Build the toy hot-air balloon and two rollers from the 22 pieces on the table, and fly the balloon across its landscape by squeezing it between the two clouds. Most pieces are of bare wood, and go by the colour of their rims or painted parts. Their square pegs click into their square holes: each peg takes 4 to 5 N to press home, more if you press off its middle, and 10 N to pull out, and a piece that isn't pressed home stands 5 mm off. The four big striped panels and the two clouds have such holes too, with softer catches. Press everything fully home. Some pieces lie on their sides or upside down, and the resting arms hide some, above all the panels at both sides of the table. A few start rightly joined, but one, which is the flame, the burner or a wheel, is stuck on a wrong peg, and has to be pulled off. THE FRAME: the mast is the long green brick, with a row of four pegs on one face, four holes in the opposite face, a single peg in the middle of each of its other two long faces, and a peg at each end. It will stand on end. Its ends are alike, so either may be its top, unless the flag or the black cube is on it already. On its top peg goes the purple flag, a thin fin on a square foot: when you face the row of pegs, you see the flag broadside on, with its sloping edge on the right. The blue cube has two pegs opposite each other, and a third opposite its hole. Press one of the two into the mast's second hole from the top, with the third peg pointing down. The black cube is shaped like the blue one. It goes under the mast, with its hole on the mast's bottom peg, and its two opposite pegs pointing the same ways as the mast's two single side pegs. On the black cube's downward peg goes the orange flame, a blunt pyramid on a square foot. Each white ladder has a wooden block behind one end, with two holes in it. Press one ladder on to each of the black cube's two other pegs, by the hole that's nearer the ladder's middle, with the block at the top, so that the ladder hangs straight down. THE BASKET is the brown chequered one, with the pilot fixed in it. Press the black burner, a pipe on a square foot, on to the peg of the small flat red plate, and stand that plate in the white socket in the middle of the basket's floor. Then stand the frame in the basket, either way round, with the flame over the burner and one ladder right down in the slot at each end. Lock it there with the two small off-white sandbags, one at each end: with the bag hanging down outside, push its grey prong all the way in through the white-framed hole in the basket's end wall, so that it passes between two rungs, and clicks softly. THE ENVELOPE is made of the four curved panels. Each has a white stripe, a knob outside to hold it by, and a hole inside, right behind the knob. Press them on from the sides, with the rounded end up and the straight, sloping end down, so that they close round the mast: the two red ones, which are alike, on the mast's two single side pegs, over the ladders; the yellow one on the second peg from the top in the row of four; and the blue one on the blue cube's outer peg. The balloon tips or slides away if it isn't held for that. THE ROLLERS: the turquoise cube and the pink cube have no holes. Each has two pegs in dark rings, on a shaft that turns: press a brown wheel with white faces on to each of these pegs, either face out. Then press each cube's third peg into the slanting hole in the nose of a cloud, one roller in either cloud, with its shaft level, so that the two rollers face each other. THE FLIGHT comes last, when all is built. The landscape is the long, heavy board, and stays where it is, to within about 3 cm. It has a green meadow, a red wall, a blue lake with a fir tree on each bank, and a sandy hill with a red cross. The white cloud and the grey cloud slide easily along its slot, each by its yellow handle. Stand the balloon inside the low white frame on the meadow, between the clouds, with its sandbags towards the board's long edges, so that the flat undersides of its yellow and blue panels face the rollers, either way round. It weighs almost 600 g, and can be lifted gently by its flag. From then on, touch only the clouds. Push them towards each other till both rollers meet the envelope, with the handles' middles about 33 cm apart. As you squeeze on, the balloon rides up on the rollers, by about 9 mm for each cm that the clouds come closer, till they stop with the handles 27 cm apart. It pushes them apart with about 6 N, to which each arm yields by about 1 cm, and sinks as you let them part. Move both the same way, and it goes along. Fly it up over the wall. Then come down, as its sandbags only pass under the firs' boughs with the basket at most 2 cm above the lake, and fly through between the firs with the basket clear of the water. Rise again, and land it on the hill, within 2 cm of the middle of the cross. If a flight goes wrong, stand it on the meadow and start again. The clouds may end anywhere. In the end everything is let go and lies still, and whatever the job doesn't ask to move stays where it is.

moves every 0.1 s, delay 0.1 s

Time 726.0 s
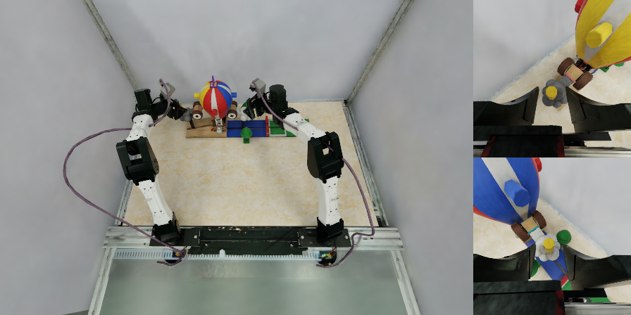C561 R508698433431534564567499574060 L432699436567530568572497430059

R503496507503503499500 L502497500
R503496507503503500500 L502498499
R503496507502503500500 L502499499
R502496506502503500500 L502499498
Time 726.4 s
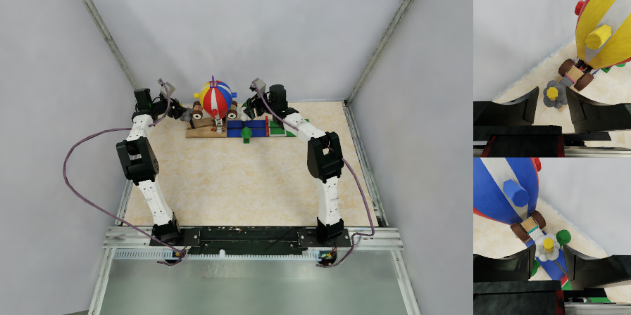C561 R508698433431534564568499574060 L432698436567529568572498430059

R502496506503503500500 L502499498
R502496506503503500500 L502499498
R503496507503503499500 L502499498
R503496507503503499500 L502499498
R503497507503503499500 L502500498
R503496507503503500500 L502500498
R503496506502503500500 L502500498
R511483499502503500500 L495487489
